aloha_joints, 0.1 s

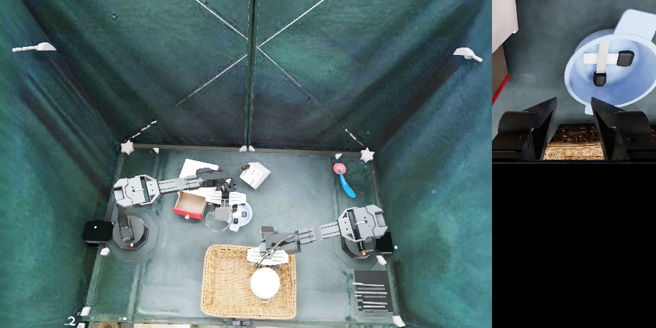R joints 7 13 18 15 58 92, -111 -87 33, -22 1 -98, 1 100 1, 42. L joints 22 15 4 -19 80 117, 87 78 84, -34 0 -94, -1 -100 0, 39. Camera -281 14 1317, 43 -1 -90, 4 -100 2
[0.379, 0.262, 0.064, -0.323, 1.398, 2.040, 0.71, 0.122, 0.219, 0.312, 0.263, 1.015, 1.608, 0.77]

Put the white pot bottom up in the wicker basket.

[0.367, 0.295, 0.004, -0.323, 1.419, 2.022, 0.72, 0.125, 0.222, 0.308, 0.266, 1.017, 1.606, 1.00]
